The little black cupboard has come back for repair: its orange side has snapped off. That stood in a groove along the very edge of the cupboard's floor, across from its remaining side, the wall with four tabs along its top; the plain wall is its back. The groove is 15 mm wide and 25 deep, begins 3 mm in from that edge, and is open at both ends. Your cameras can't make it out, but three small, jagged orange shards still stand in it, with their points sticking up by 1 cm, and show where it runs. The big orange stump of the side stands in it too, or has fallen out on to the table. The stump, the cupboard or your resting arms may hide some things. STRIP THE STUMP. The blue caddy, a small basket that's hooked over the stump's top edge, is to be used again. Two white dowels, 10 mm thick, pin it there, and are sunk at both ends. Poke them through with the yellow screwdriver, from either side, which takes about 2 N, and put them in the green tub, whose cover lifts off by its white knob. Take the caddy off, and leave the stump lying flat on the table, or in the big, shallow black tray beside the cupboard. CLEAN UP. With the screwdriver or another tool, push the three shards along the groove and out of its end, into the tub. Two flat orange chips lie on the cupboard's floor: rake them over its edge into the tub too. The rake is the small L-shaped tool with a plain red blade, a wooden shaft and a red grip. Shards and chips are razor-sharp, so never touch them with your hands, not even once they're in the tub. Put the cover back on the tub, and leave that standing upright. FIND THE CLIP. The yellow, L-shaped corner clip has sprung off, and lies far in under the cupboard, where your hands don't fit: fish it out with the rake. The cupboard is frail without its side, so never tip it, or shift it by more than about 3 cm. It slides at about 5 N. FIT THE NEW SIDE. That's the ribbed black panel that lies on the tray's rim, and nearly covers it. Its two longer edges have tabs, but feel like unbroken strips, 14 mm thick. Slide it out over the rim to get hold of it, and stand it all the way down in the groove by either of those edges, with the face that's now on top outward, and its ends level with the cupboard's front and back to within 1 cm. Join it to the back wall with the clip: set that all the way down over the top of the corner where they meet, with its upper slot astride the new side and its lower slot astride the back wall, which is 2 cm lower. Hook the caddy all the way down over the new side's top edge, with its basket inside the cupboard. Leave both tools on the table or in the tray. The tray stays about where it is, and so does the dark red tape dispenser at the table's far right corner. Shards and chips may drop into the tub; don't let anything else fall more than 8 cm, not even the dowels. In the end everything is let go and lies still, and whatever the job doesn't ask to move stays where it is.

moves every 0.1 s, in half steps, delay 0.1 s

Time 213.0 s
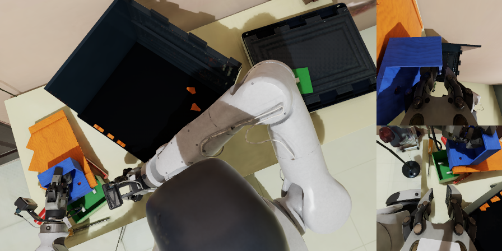C580 R447752246429565471462500593031e540657295 L402749266498512599494401512004e405687147

L426498600513516504496
L428520594512512502496
L428532592512512502496
L443538574510510503496
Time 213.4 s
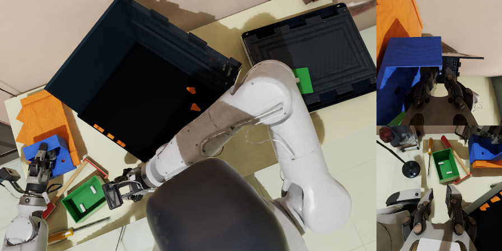C580 R447752246429565471462500593031e540657295 L389753285511506599497400507004e403708157

L452532558510506503496
L473536533506502502496
L487540515
L497534503
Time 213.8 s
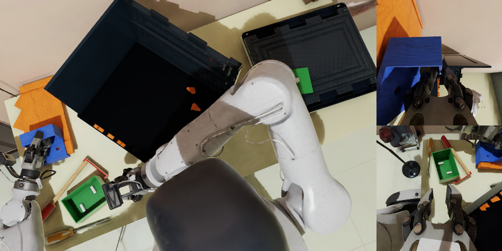C580 R447752246429565471462500593031e540657295 L382763294515503599499400504004e406722171

L499524502
L497508501502500501522
L499500502502500501522
L499494502502500501517
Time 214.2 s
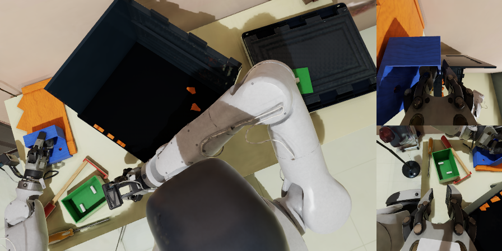C580 R447752246429565471462500593031e540657295 L382768294515503599499400503015e407725174

L499496502
L497496501
L499496502
L499496502
L499494502
L499494502
L499496502
L497496501
L497496501
L499496502
L499496502
L499496502
L499496502
L499496502
L499496502
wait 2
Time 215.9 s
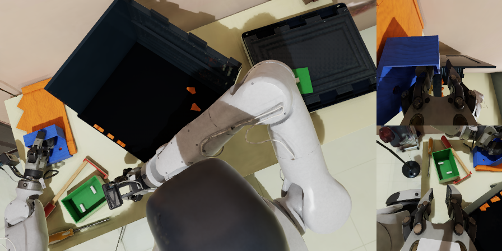C580 R447752246429565471462500593031e539657295 L382767294515503599499400503024e407725173

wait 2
R471520484502484494500 L494498454
R441538468504470487500 L487498410
R434552470507472485500 L482498393476488490527
R444556472506476489500 L489488404455476477527
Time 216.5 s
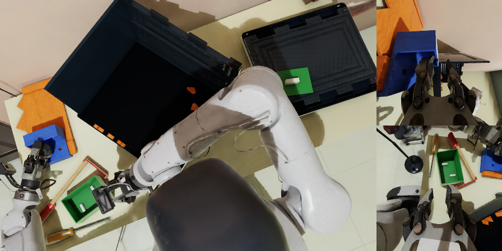C580 R438758242439570463449501586031e531661291 L379767281511508599495400508034e406716163

R461554477504482493500 L500472410449474475517
R469548484502488492500 L504476409447476475500
R481534488502492494500e479544500 L504478409447476475500
R486522491501494498500e491540510 L500478410449474475500
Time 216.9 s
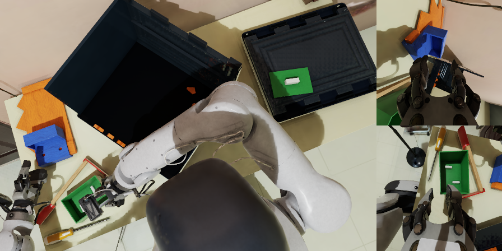C580 R433766239447574459441502580031e523668287 L377762265497539592474411537050e404692149

R492506493 L501492412449474475500
R496500501 L502504415449474475500
L503520419449474475500
Re508518515 L504528423450474478500
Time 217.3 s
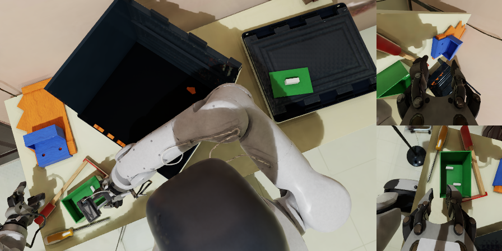C580 R431768238448574458439502579031e522672288 L377763247492571570450437559050e407671144

Re509520518 L506532430454476479500
L506534435459478478500
L503530446466480483500
L503528453469482484500
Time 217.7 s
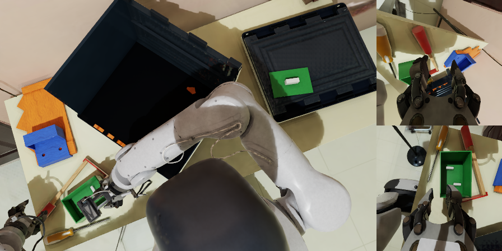C580 R431768238448574457439503579031e523674290 L378770233495591542431466564050e408669145

L503522463475486486500
L501518471480488489500
Re504512508 L502512480487492494500e493506508
Re506512508 L503510484491496495500e495500509
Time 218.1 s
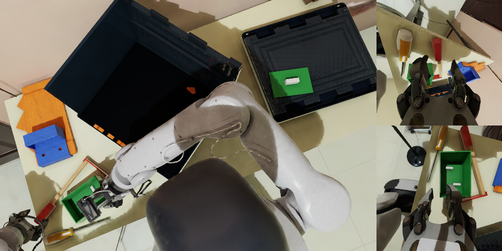C580 R431768238448574458439502579031e523674291 L378774226499597526423483561050e406672146

L501506490495498496500
L499504496
hold
hold
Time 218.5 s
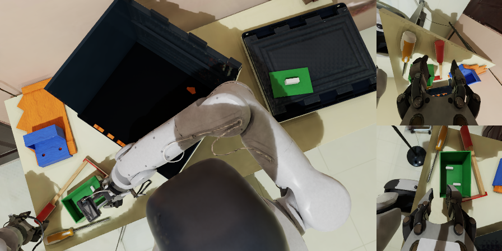C580 R431768238448574457439503579031e523676291 L378775224501597523422486561050e406674147

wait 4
R483522486500500500495 L503528509
R464544474500500500495 L507556519500498500500
R467550464 L510562520
R475544467 L505552516
R484530478 L501536511
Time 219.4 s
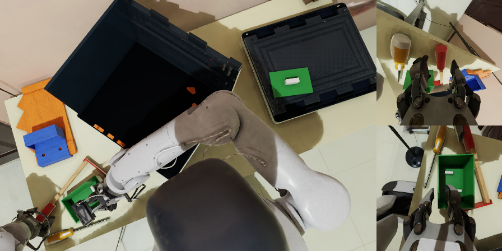C580 R425775234447574458440502580027e518682288 L379784227501597523421487560050e404684147

R490522484 L500524506
R497510491501498498473 L499510502500500500460
R501504492501498498473 L497502501500500500460
R502502494500498500486 L498500499499500502461
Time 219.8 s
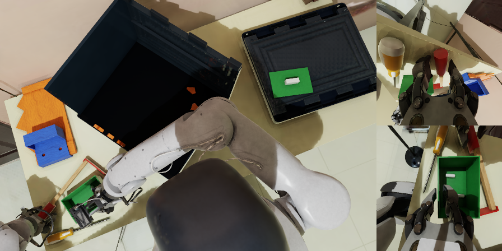C580 R423778232448574458440502580009e516686285 L380789228501597523421487560033e404689148

R501502496 L498500499499500502473
L498500499499500502473
R501500496 L501500498498500499473
R501500496
